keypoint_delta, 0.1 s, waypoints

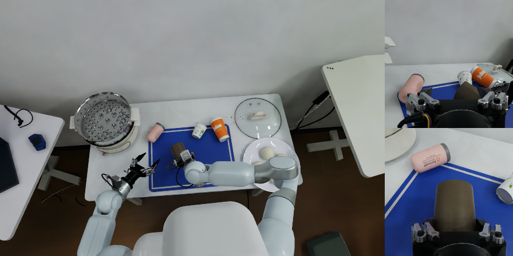R -80 1242 409, -27 81 53, 89 1 45, 74. L -218 1134 370, 53 31 79, 84 -27 -46, 90. Camera 1313, -1 91 42, 100 1 0

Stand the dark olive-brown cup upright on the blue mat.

R520487492482462527458470525 L505498533520492466540516482
